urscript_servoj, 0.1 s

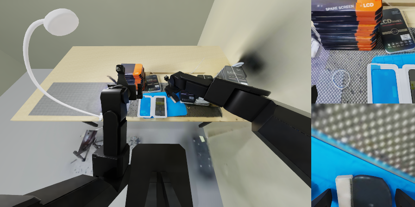R joints -52 17 77 -65 -61 -15 74, 602 -91 17, 1 1 -100, 53 -85 -1, 64. L joints 2 2 -8 126 -6 5 -81, 499 163 207, 74 0 -67, 0 -100 1, 99. Torso joints 26. Base. Camera 219 26 561, 49 1 -87, 1 -100 -1
servoj([-0.9032, 0.3020, 1.3437, -1.1278, -1.0626, -0.2592, 1.2871]) # right
rq_move(91) # right
servoj([0.0426, 0.0394, -0.1345, 2.2063, -0.1067, 0.0916, -1.4185]) # left
rq_move(2) # left
set_torso([0.026])
set_base([0.000, 0.000, 0.0000])

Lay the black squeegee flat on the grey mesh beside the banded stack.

servoj([-0.9041, 0.3020, 1.3444, -1.1253, -1.0626, -0.2601, 1.2853]) # right
rq_move(163) # right
set_base([0.000, 0.000, -0.0002])
